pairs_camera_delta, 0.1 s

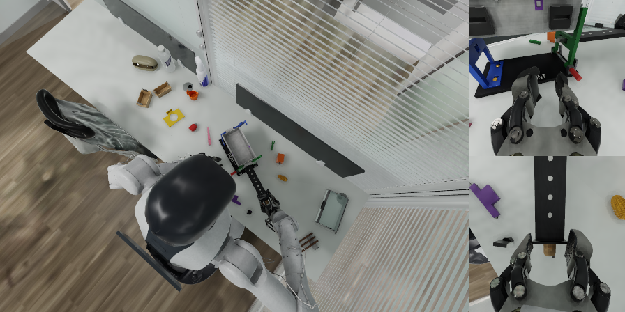R 174 245 1202, -26 -34 91, 89 -45 9, 56. L -82 39 1264, 98 -17 5, 17 96 -24, 25. Camera 1312, 1 -22 -98

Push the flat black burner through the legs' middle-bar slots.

R: position x=-2 y=-3 z=+1 rotation rx=-0.2 ry=+0.2 rz=-0.3 grip=-41 | L: position x=+0 y=+0 z=+0 grip=-1
